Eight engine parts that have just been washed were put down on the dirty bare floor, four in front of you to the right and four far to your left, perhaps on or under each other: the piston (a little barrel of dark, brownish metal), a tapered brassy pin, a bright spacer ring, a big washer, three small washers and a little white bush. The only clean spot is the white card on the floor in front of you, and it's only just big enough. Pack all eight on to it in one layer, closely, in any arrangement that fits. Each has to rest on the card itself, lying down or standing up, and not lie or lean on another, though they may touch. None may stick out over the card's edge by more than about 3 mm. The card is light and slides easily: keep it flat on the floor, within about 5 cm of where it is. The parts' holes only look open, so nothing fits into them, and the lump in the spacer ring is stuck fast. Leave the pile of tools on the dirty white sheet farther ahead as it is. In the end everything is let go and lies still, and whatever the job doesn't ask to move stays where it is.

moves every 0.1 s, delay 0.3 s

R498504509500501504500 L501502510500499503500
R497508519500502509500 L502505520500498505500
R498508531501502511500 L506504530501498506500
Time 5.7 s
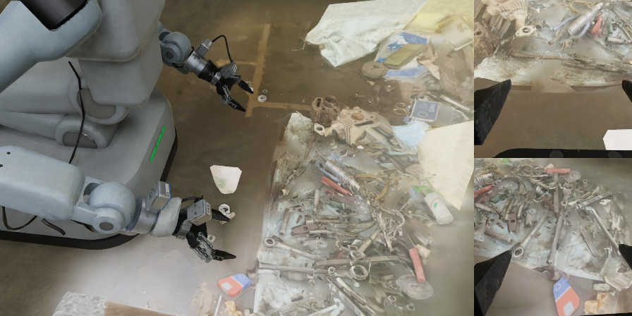C544 R498697381581557511514498401102e359607370 L510697515579558480474501403102e370621557

R498508535501502511500 L506505534502498507500e511500518
R498509536501503512500 L508504537502497507500e512500520
R499510536501503512500 L507505536502497507500
R500509536501502511500 L507505536502498507500
R499511535501502512500e522528502 L506507536501498508500
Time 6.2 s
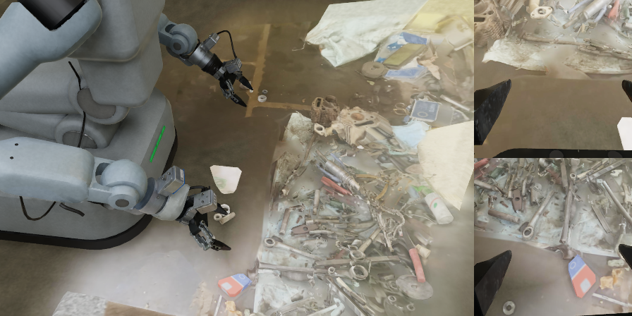C544 R494704391569572506509500400102e361611371 L511700527572567483478499403102e372621561

R499511535501503512500e535523483 L507507537501497508500
R500511535500502512500 L507507537502497507500e519497525
R499513535500501512500 L507508537502497507500e521493530
R499513534500501512500e560518474 L505509538502498508500
R498516532499501512500e557521486 L505509537502497508500
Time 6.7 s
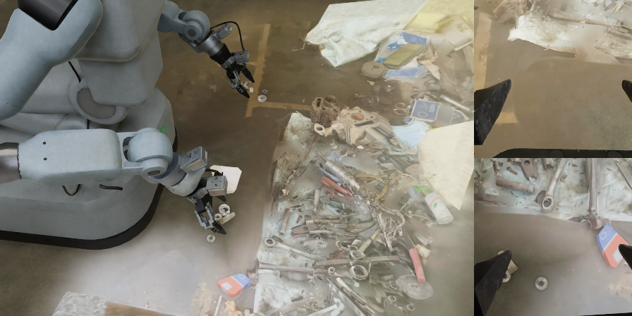C544 R491711407549587503502502400102e373624371 L513704544562577486483497402102e379622569

R499516531499501512500 L506508537502497508500e525490529
R498517531500502512500 L506508535501497508500e531477541
R499516530500502512500e543525514 L505510539503498508500
R498517529499502512500e541523517 L502512537502498509500
R500517528499502511500 L503512537501497509500e535472533
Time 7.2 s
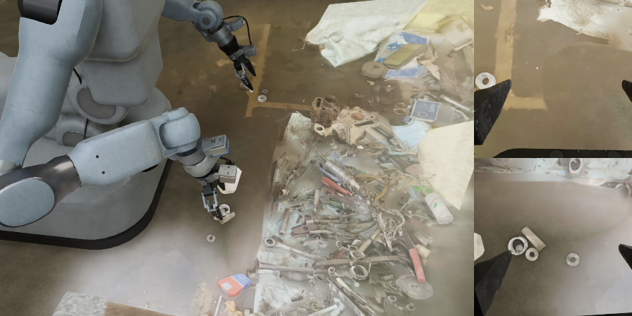C544 R488719424527596501497502400102e399635364 L515708561551585490488496401102e390618583

R499516525500502510500 L504511538502498508500
R498514519500502509500e530510512 L502512538503498509500
R498511512499501506500e530502500 L503512536502497509500e537474522
R501508507498500504500 L505511538502497508500
R500506506499501504500 L503512538502497508500
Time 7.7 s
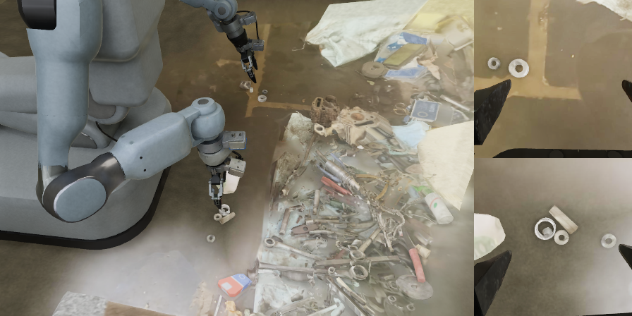C544 R485727439506600500492501400102e415646375 L517713579538592493493496400102e407606599

R500504506e520496494 L502512537501497509500e539477513
R500502502e522491486 L503511537502498509500e542475512
R501501498 L503511540503498508500
L503512537502497508500
Re516491488 L503512537501496509500e543486502
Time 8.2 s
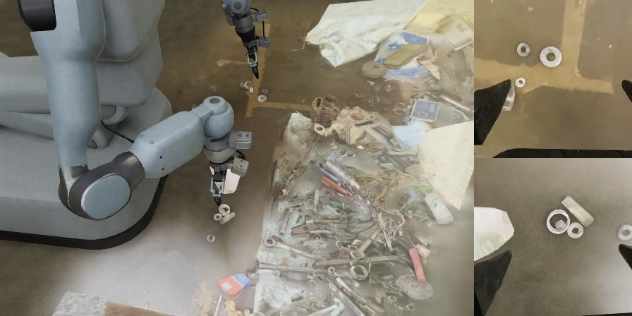C544 R485730443500600500490500400102e426647375 L519719596523597496498496400102e425595607

Re521488485 L504510538502497508500e543487500
R503500496 L504509536503498507500
L504506529502498505500
Re515491491 L504504524502498504500
Re520488488 L503503520501499504500
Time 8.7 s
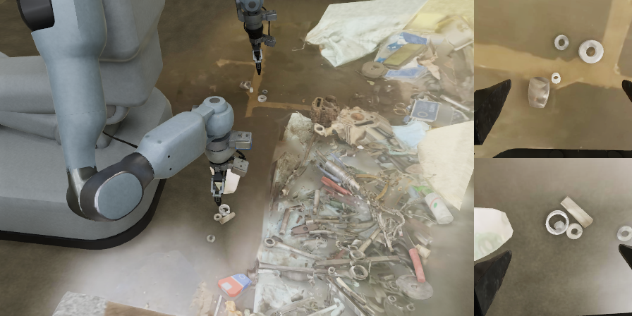C544 R485730443500600499491499400102e433643370 L519725611510600498503498400102e444589609

R502500497 L502504514501499503500
L501502513501499502500
Re515490492 L500502509501499502500
Re519488491 L501502509
R502500497 L501502508501500502500
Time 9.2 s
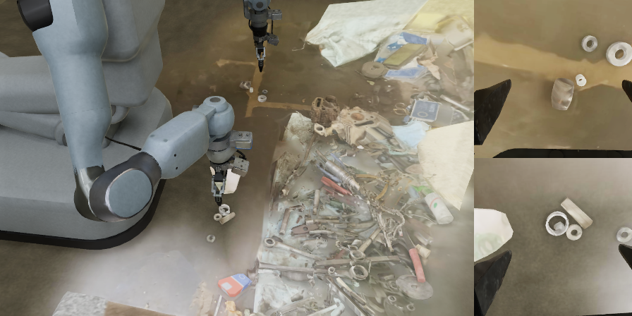C544 R485730443500600499491499400102e439640367 L521727621503600499505499400102e455588607

L500501506
Re510493495 L501501506
Re513491494 L501502507500499501500
R501500497 L500501505
L501500503
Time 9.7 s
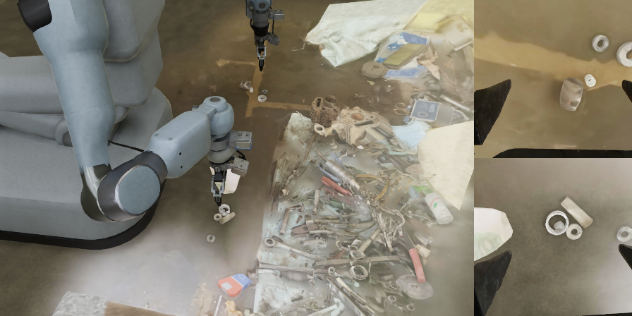C544 R485730443500600499491499400102e443637365 L521728624500600500506500400102e459588606

hold
hold
hold
hold
R501502501500507501495 L497503495500508501488
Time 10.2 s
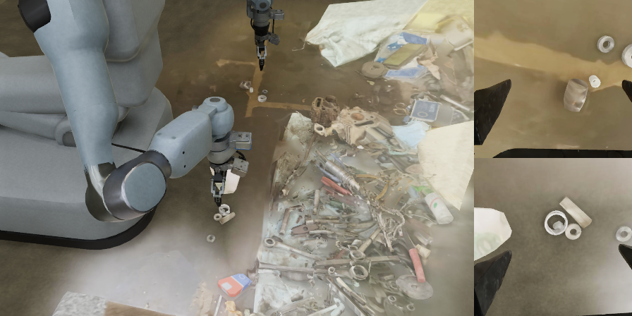C544 R485731443500600499491499400102e446635364 L521728625500600500506500400102e460588605

R501504501500514501495 L494507491500516501488
R501506501500517500491 L493509486499518500480
R499506500500517500494 L492510485499517500486
R499506501500516500491e500501502 L491510486499517500479
R500506501500516500494e502501501 L490509487500518500485
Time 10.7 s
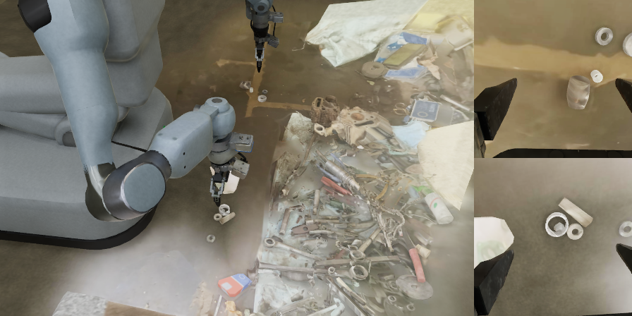C544 R485731443499600499478499403097e445636365 L520730624499600501491501400090e461588605

R501506500500516500491 L490509488500518501479e505497499
R500506501500517501493 L490509487499518501485e506497498
R500506502500517501491 L492509488500518500479
R500505501500517500494 L492510487500518500485
R499506500500517500491e499501502 L492509487499516501482
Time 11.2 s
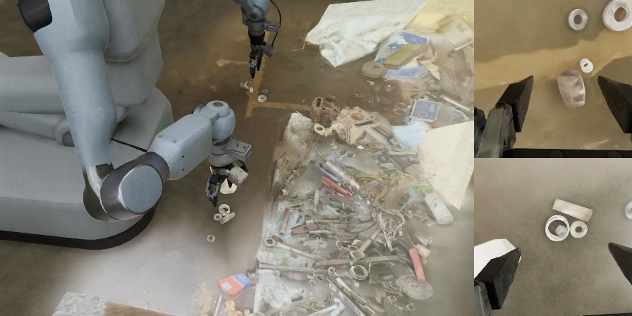C544 R486734443499600499452499412087e444637366 L516734618499600501463500407063e461588605

R499506501500516500493e501501501 L493507488499514501489
R502506500500516500491 L496505492500510500489
R501506502500516500494 L496504492499508500493
R500506501500517500491 L498502495499504500500
R499506502501517501494 L499501498
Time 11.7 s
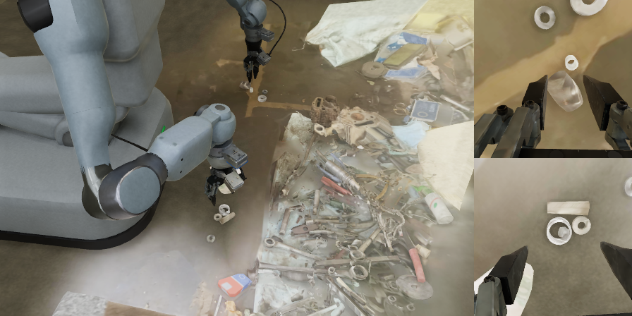C544 R486737444499600500427499432073e442640368 L513738614499600501436500423035e463588604

R500506501501517501491e494505505
R501506501500517500493e493506507
R500506501500516500491
R499506502500516500494
R499506501500517501491
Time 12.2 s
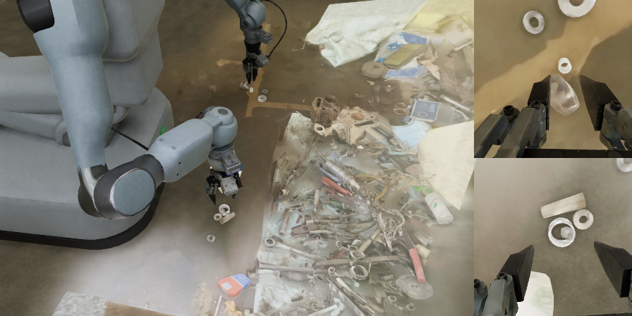C544 R487740445499600501408499460060e438643371 L512740612499600501431500427029e463588604

R500505501500516501494e479512516
R500503500500509500500e483509513
R496502502501503501500
hold
hold
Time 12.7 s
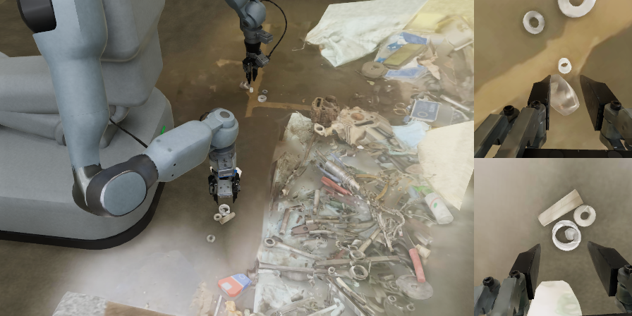C544 R488742445500600500401500486048e432647376 L512740612499600500432500427029e463588604

hold
R500507499 L500507499
R500514498 L500515498
R498515498 L500519499
R498513499e485508514 L499518502
R499511500e483509516 L498515504
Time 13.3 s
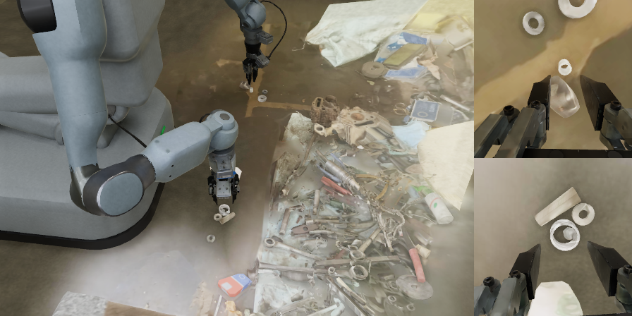C544 R487744445499600501401499488048e430648378 L512741611499600500432499427029e464589604

R496509501 L498512503
R498507499 L499508502
R500505500 L500506502
R500503501500500500475e493504508 L500504502501501499479
R500501501500500500475e493503507 L499502501501501499479
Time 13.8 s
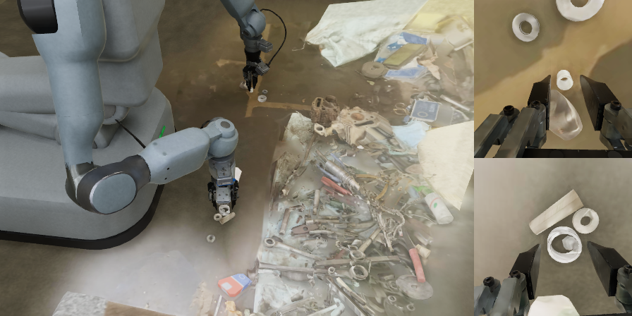C544 R487749444499600501401499488048e425651382 L512749611499600500432499427029e467595601

R498501501500501500483 L498501500500500500486
R499501500500501500490 L498500500500500501493
R498501500500500500490 L498500500500500501493
R499500500500500500490 L500500500500500500494
R499500500
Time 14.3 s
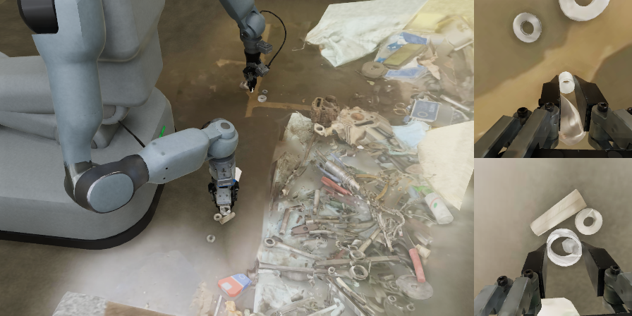C544 R487750445499600501401499488034e424652384 L512750611500600501431500427015e468596600

hold
R499496500 L500495500
R499491500 L500489500
R500483500 L500480500
R501477501e494501501 L501475499
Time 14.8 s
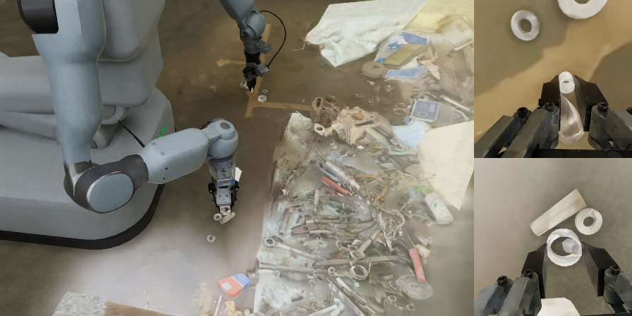C544 R487750445499600501401499488034e423652384 L512750611499600501431500427015e467595601

R503478502e493502504 L502477497
R501481505 L502480496
R501489503 L501489496
R502495501 L501496497
R501498499 L501499498
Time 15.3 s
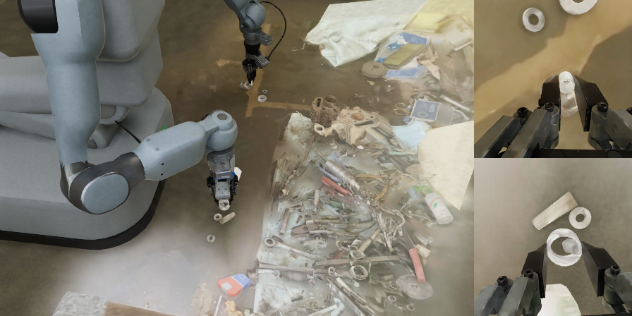C544 R486742444499600500401499488034e422651383 L511740612499600501432500427015e464589604

R501498500
R501499500
hold
hold
R500499509500493500490
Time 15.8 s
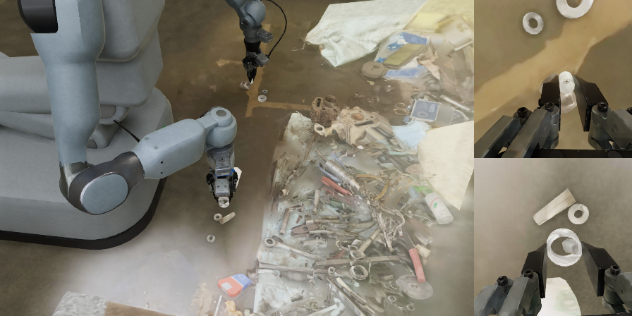C544 R486740445499600501401499488034e422651383 L512738611499600501431500427015e462587605

R498498518500486500490
R497498524500483500490
R496499524500482500490
R496500524500481500490
R496501524500482500490
R496502524500482500490
R496503524499482500490
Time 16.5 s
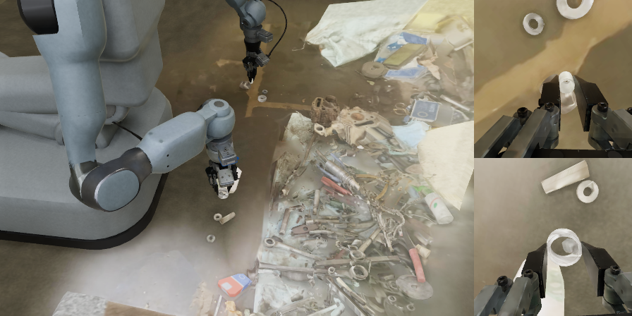C544 R485739454499600501407500463034e427652385 L512738611499600501431500427015e462587605

R496504524499482501490
R496505524500481501490e526498506
R497506522500482500490e528497505
R498506521499481499490
R497507524500481500490
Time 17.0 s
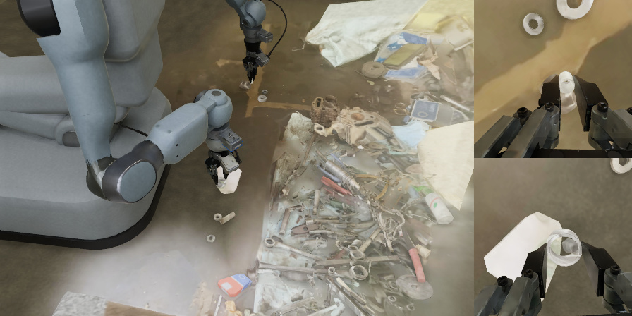C544 R483740466499600500424499435034e435653390 L512738611499600501431500427015e462587605

R497507522500483500490
R498506512499490500490e520496506
R498505510499492500490e521495504
R501505510499490499490
R499505512500491500490
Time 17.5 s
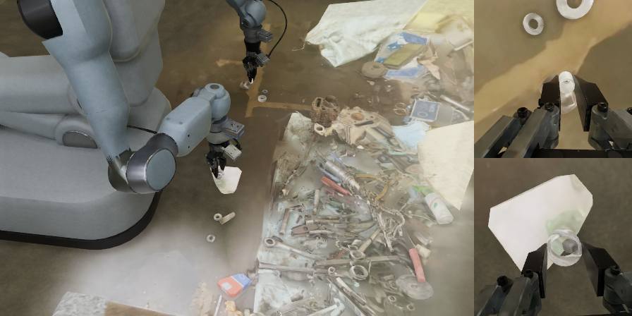C544 R481743477498600500448499415034e445652395 L512738611499600501431500427015e462587605

R498504508500494500490
R499503505500495500490e515495502
R499503506500495500490e518494502
R502503506499494499490
R500503504500496500490
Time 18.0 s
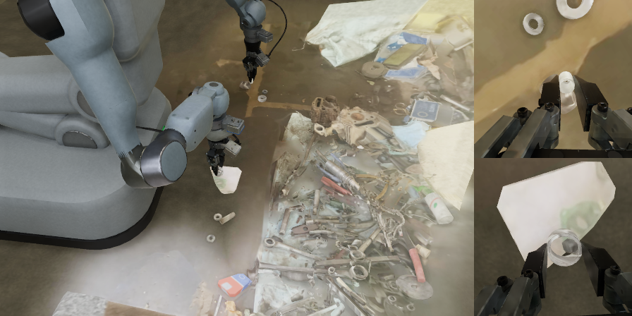C544 R480745482498600500459499409034e451651398 L512738611499600501431500427015e462587605

R500503504500497500490
R500503504499496500490e512495503
R500502504500497500490e512495502
R502500500
R500501498
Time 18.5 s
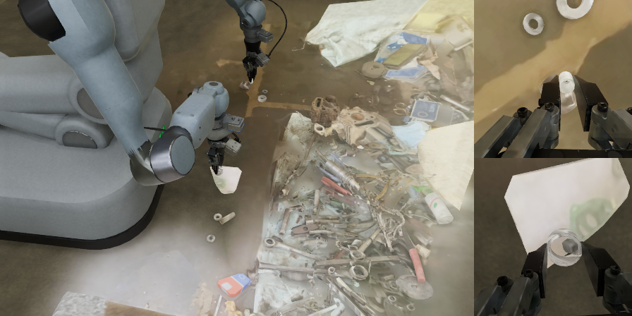C544 R479746484498600500466499406034e456650399 L512738611499600501431500427015e462587605

hold
hold
hold
R499504501
R499508501
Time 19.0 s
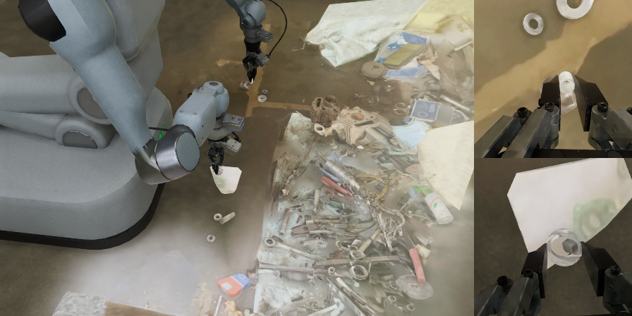C544 R480746485499600500468499405034e458649399 L512738611499600501431500427015e462587605

R499508499
R499507499
R500505500e508497501
R499504500e509496501
R502502498499500499514
R501501499499500499507
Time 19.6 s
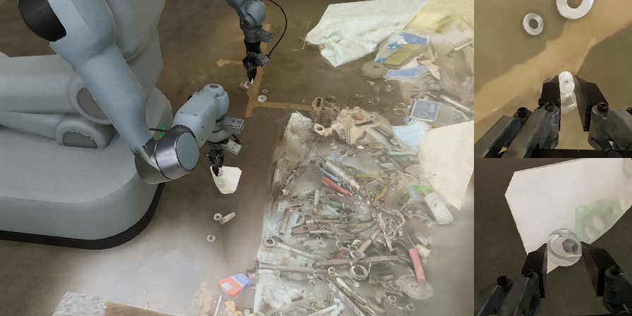C544 R479749485499600500468500405034e458649400 L512738611499600501431500427015e462587605

hold
hold
hold
hold
hold
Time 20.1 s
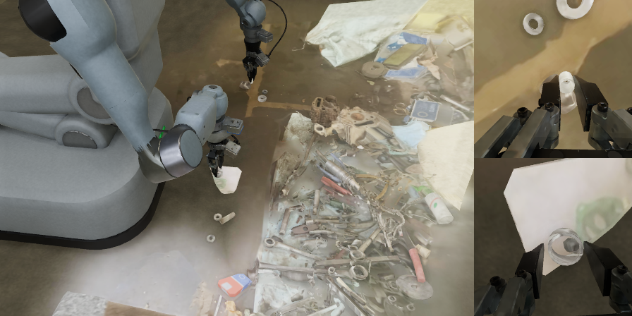C544 R479750485499600499468499405041e460648400 L512738611499600501431500427015e462587605

hold
R500496500
R500491500
R500485501
R500482501
R501480502e512492494
R501480502e514491494
R502488500
R500496501
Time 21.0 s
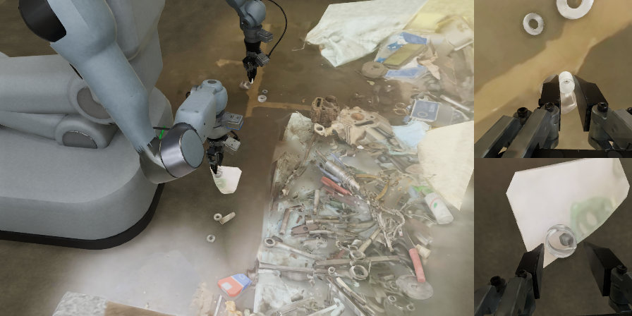C544 R479744484499600499468498405041e462647399 L512738611499600501431500427015e462587605

hold
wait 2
R500499491501494501500 L497499490
R502498481501489501500 L494498481
R507497472500486500494 L491498470
R506496472500484499494 L490497465
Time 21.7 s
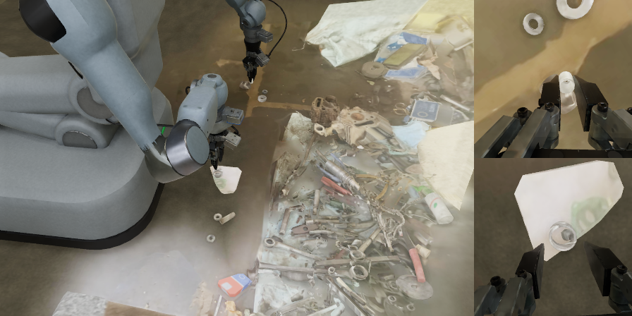C544 R480740484499600499470499405041e465644397 L512738611499600501431500427015e462587605

R506497471500483499494e514479475 L489497463
R506498471500482500500e514477475 L490497462
R508498470500482500495 L490498463499502500490
R507499470500483499500 L488498463
R506500470500483499500 L487498464
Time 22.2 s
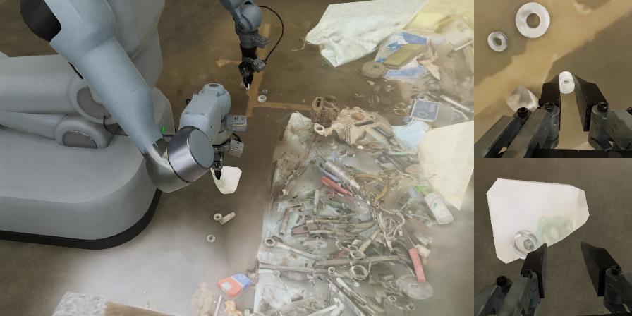C544 R482740470499600499497499400035e469637385 L507737597499600502432501427015e460585606

R505501471500483500500 L488498464
R506501470500483500500 L488498464
R506502470500483500500 L488499463
R505503470500484500500 L488499462
R505503470500484500500 L488499463
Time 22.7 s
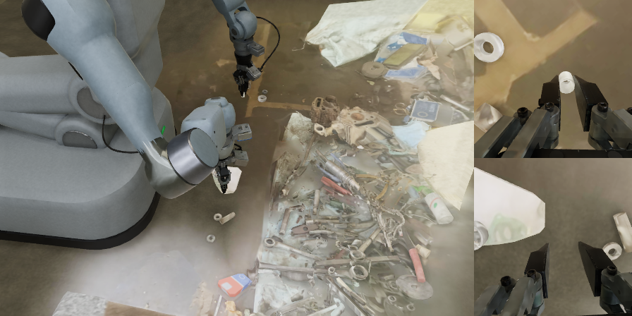C544 R485740456500600499526499403031e472628374 L503735582500600501431501428015e459584606

R504503474499486500500e516473492 L488500464
R503503478499489500500e521472497 L487500464
R505502483499491500500 L487500463
R503502485499493500500 L488500463499502500490
R502502490500495500500 L488501464
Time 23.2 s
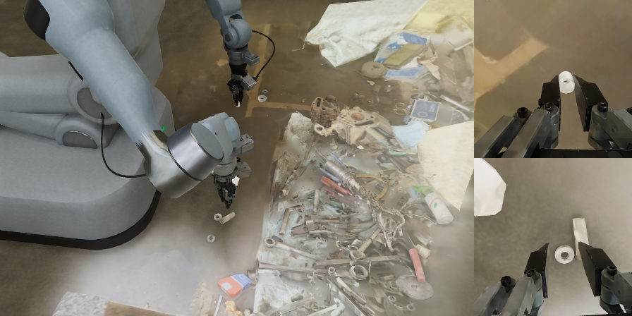C544 R488742441500600500554500416031e475616366 L497735563500600501431501428015e461588605

R501502492500497500500e517482505 L487501465
R501501495e522481510 L487502464
R503499495 L488502464e519512488
R500500497 L488502465e521512486
Re512490508 L489502467
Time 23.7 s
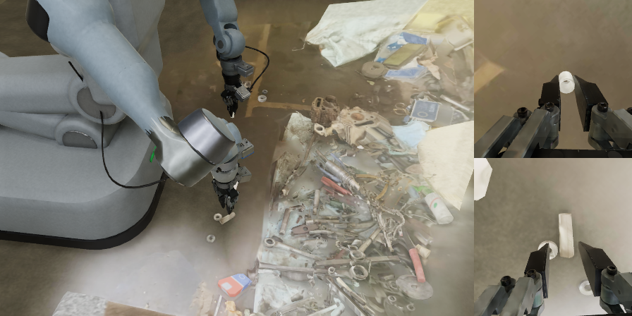C544 R489742436500600500562500421031e481609366 L492735546500600501430501429015e465593602

Re515488511 L488504466
R502499499 L487505465
L487505465e522516479
L488506466e525514477
Re511491509 L489506468501502500490
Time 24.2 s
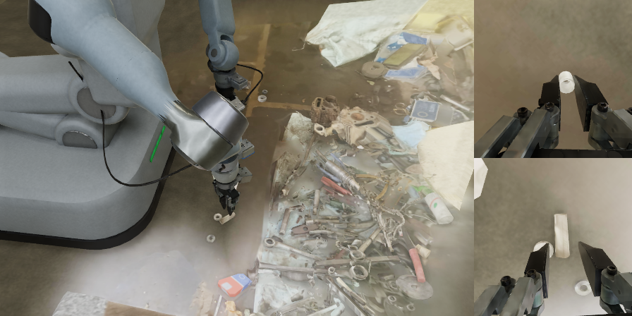C544 R489742436500600499562499421031e487604370 L487736530500600501430501429015e473600596

Re513489511 L489506469
R502500499 L488507467
R500500499 L489507468e519515473
L490507470e521511472
Re507494507 L493506476
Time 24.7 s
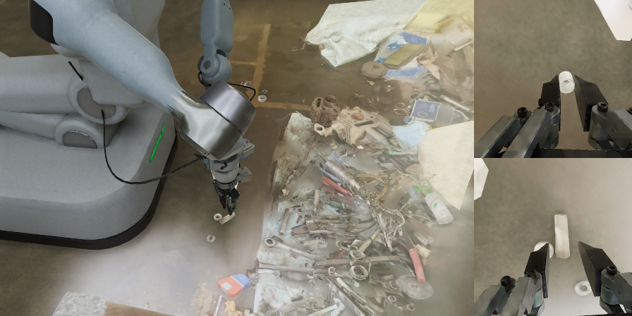C544 R489742436500600499562499422031e490601373 L481739511500600501429501429015e483610584

Re508493508 L494505483
L495505486500501501490
L496505488e513501483
L497505490e514499483
L499504494
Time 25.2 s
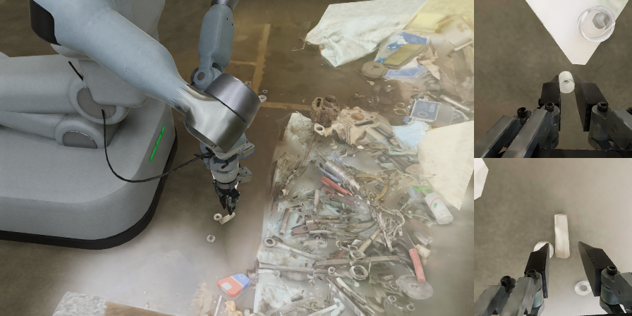C544 R489742436500600499562499422031e493599375 L477741498500600501429500430015e490616573

Re505495506 L499505497
Re506495507 L499506497
L498507497e508500489
L498505498e509497489
L501505500
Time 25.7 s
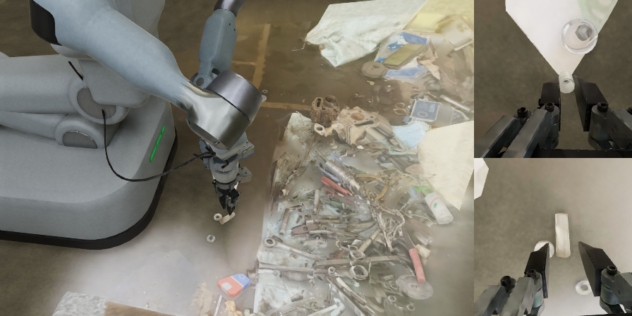C544 R489742436500600499562499421031e493598376 L476743493499600501428500430015e494617567

L500506501
L500504501
L499502501
L499502501
L499502501
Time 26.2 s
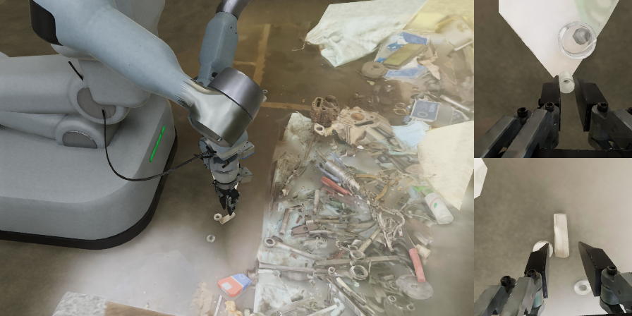C544 R489742436500600499562499422031e494598376 L476746492499600501429500430015e496618564

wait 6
R499508500 L500503500
R499515501 L501507499500501499490
R499517500 L501508500
R500515499 L500506501
R500513499 L500504501e506497494
R500511499 L500503500e507496493
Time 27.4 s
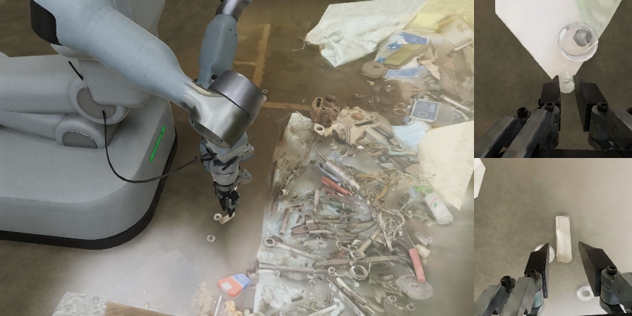C544 R489746436500600499562500422031e494600378 L476748492500600501428500431015e496618563

R500508499 L502501501500501500514
R500506498 L502501501500500500507
R500503499500499500478 L502500501
R500502499500499500477
R500501499499500500485
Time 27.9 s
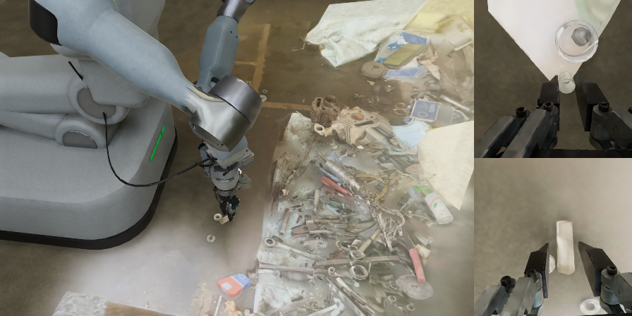C544 R489751436500600499562499422031e494603380 L475749492499600501428500431019e497618561

R500501499499500500493
R500501499500500500493
R500501499500500500493
L501495500
L500491500
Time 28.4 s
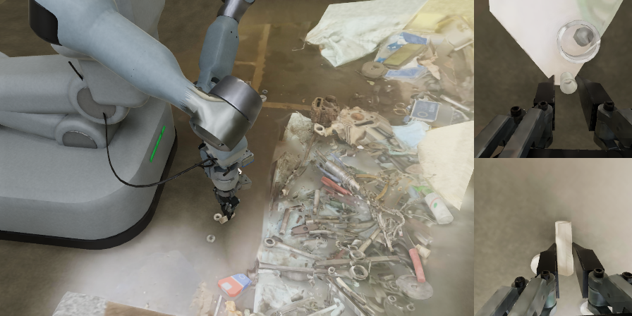C544 R489751436500600499563499422016e494604380 L475750493500600501428500431022e497618561

R500496499 L500486499
R500491499 L500483499
R500483500 L500482499
R500478501 L500482499e506488503
R500482502 L500489498e507490499
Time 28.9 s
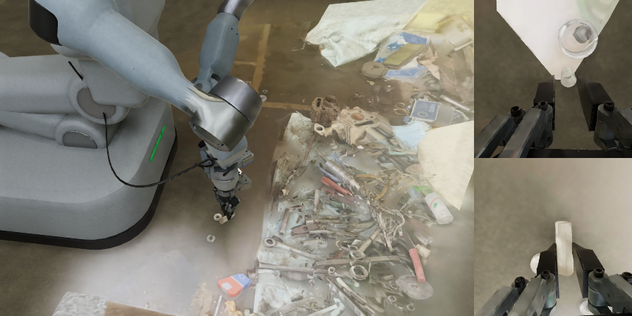C544 R489750436500600499563499422016e494603380 L475746493500600501428501431022e498616562

R500488501 L501496499
R500491501
R500491501
R500493501
R500496500
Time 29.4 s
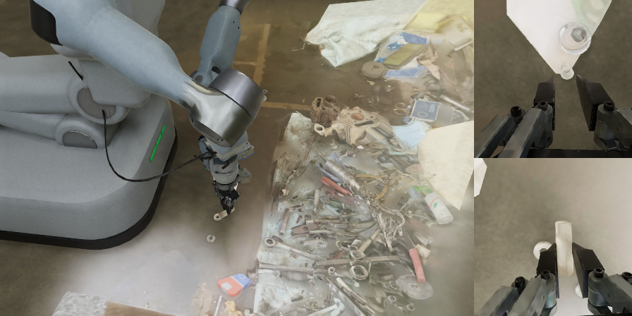C544 R489743436500600499563499422016e494598377 L476740493500600501428501431022e500613563

R500498500e503496503
Re503497503
hold
hold
hold
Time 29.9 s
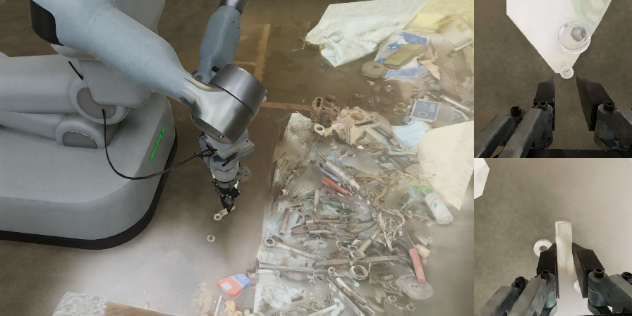C544 R489741436500600499562499422016e495597377 L476740493500600501428501431022e500612563

R498498511500504500490 L504499509500498500500
R498497522500508500490 L508498518500496500500
R497496534501512500490 L513497529500495500500
R497497536501514500490 L514496531500494500500
R498498538501515500490 L515497533501493500504
R499498537500516500490e492528510 L515497532500494500500
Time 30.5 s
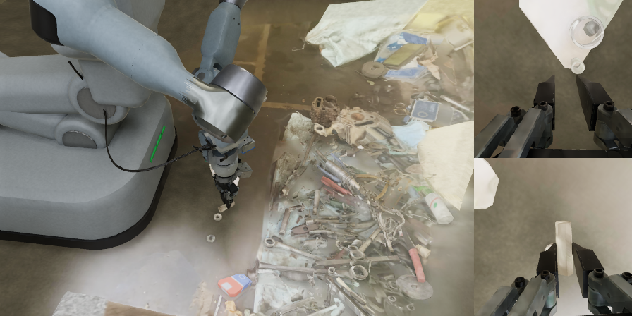C544 R489740441500600498555499417016e495599379 L478740497499600500430500428022e498610568

R499498537500516500490e490531510 L516497533500494499505
R497500538501516500490 L515497534501493499500
R498501538501513500490 L514498532501494500500
R498501537501511500490 L515498532500494500500
R499503536501512500490e487530518 L517498534500493499500
